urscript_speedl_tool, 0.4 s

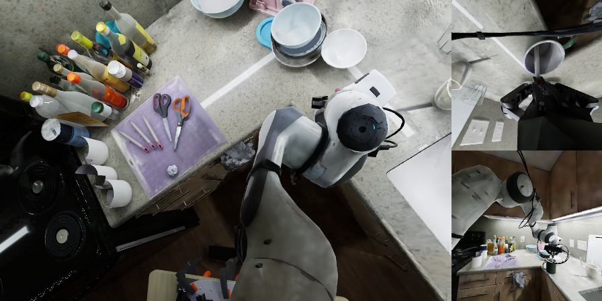R 117 722 240, 5 90 44, -99 0 12, 13. Camera 852, -25 96 15, 97 26 0

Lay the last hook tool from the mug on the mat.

speedl(in_tool([-0.159, 0.000, -0.167, 0.00, 0.00, 0.00]), a=5)
rq_move(255)
